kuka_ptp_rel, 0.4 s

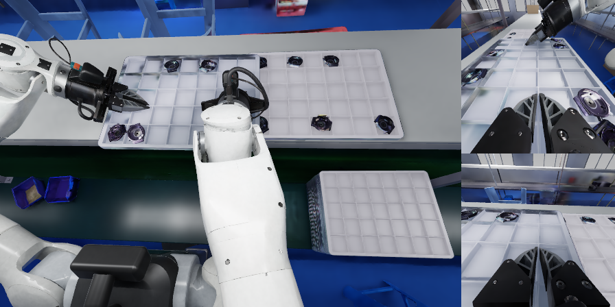R joints -76 75 96 -118 173 22 -13, 458 -205 527, 82 1 -58, 2 -100 1, 3. L joints -45 -46 24 -80 -83 29 -70, 424 40 531, 0 -82 -58, -100 1 -1, 3. Camera 121 -234 973, 36 7 -93, 4 -100 -6

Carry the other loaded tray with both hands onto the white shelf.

R: PTP_REL {A1 -3.78, A2 -0.26, A3 4.81, A4 2.10, A5 2.44, A6 -1.07, A7 -4.33}
R: GRIP(0.0)
L: PTP_REL {A1 -0.14, A2 -0.19, A3 2.52, A4 3.92, A5 1.00, A6 -2.80, A7 -3.87}
L: GRIP(0.0)
